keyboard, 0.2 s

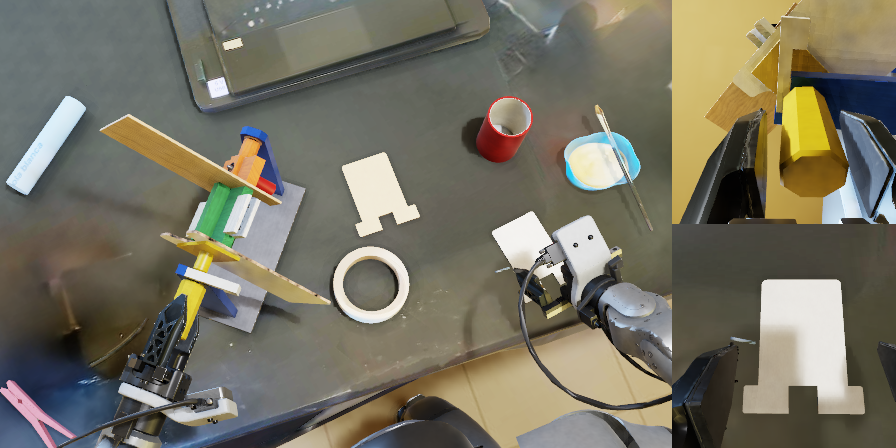R 268 933 249, -32 73 60, 88 0 47, 78. L -160 802 158, 34 -1 94, 10 100 -2, 40. Camera 979, 0 95 30, 100 0 0

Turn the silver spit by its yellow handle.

L> d1 w3
